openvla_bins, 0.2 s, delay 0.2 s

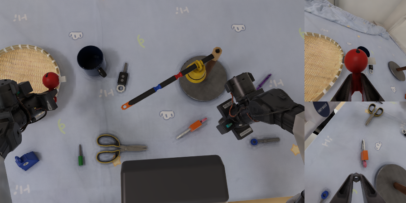R 218 70 895, -23 27 94, -53 -84 11, 14. L -296 -27 855, 30 -43 85, 92 -10 -37, 15. Camera 1002, 0 -23 -97

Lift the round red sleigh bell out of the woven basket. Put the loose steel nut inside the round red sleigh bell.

113 123 110 127 109 130 0 148 133 116 126 147 129 0
